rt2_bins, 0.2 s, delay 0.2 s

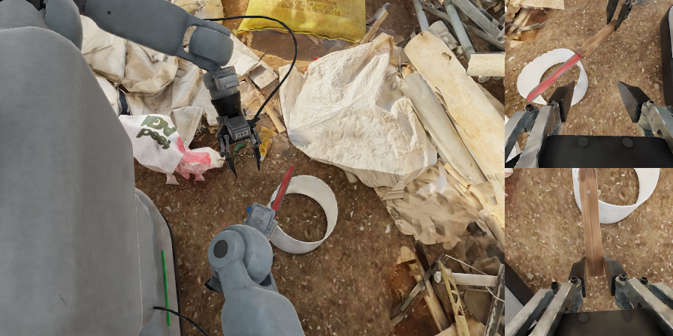R 251 37 183, 15 23 -96, 81 -58 -1, 23. L 266 221 248, 12 -68 -72, -99 -17 0, 57. Camera 196 -173 1008, 10 46 -88, 98 -21 0

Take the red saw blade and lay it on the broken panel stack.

0 132 136 129 128 129 157 255 127 128 127 128 128 128 115
